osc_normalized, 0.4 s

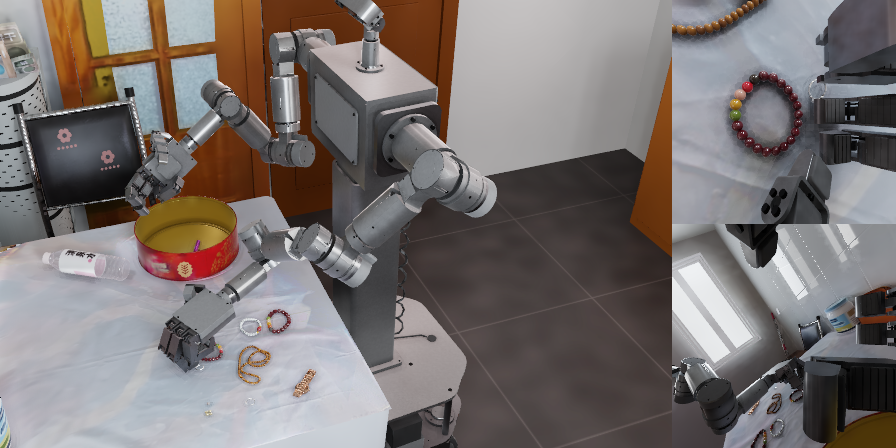R 491 -169 270, 26 94 23, -42 -11 90, 96, tips -59 -41 149, -89 -150 147, -66 -171 144, -5 -90 64. L 537 173 14, 8 -26 -96, 63 76 -15, 1, tips -58 99 109, -54 105 105, -28 125 115, -11 105 32. Base. Camera 760 1517 1271, -34 -75 -56, -91 41 0

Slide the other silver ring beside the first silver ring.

[0.000, 0.000, 0.000, 0.000, 0.000, 0.000, -0.60, 0.000, 0.000, 0.000, 0.000, 0.000, 0.000, 0.000, 0.000, 0.000, 0.000, 0.000, 0.000, -0.118, 0.323, -0.003, 0.008, -0.004, 0.236, 0.95, 0.000, 0.000, 0.000, 0.000, 0.000, 0.000, 0.000, 0.001, 0.001, 0.000, 0.000, 0.000, 0.000, 0.000, 0.000]
